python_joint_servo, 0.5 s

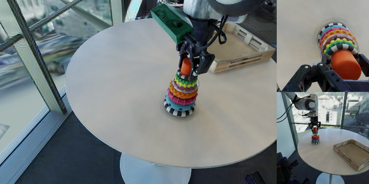R joints 19 19 -2 -115 3 134 118, 577 177 157, -1 2 -100, 98 -20 -2, 60. Camera 285 501 500, 61 -34 -72, -49 -87 0
arm.servo_j([0.328, 0.338, -0.037, -2.000, 0.046, 2.333, 2.055])
arm.gripper.move(0.060)

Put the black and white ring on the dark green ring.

arm.servo_j([0.353, 0.328, -0.058, -2.033, 0.039, 2.380, 2.047])
arm.gripper.move(0.020)
